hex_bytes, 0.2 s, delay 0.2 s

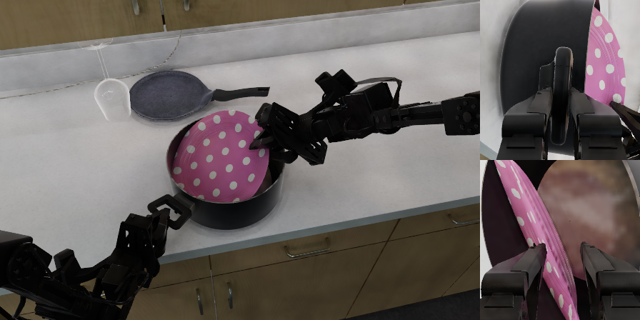R 38 580 532, -62 69 37, 73 68 -5, 27. L -138 615 400, 22 23 95, 12 -97 21, 13. Camera 709, 0 75 66, 100 0 0

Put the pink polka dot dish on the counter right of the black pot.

82780F7EA80F7E481B95B7EB8C48177D37F8830FFF
